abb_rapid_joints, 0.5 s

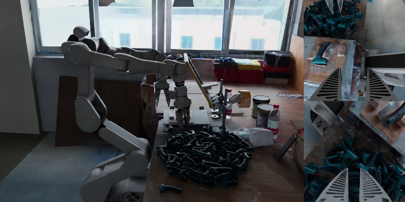R joints 4 -36 -100 -77 -5 -3 75, 370 -173 93, 14 -4 -99, 77 64 8, 31. L joints 45 65 43 -116 -22 45 -65, 224 129 97, 8 -54 -84, -99 -15 0, 73. Base. Camera 341 -1744 809, -10 93 -34, 99 10 0
T_ROB_R: MoveAbsJ [4.4,-36.1,-99.8,-77.0,-5.0,-2.8,74.9], vmax, fine, tool0;
T_ROB_R: g_MoveTo 31.4;
T_ROB_L: MoveAbsJ [45.2,64.9,42.8,-115.6,-22.0,44.7,-64.7], vmax, fine, tool0;
T_ROB_L: g_MoveTo 72.7;
Set_base [0.0,0.0,0.0];

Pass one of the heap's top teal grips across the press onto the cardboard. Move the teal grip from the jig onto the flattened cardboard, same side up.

T_ROB_R: g_MoveTo 32.5;
T_ROB_L: g_MoveTo 72.2;
Set_base [24.8,1.0,0.0];
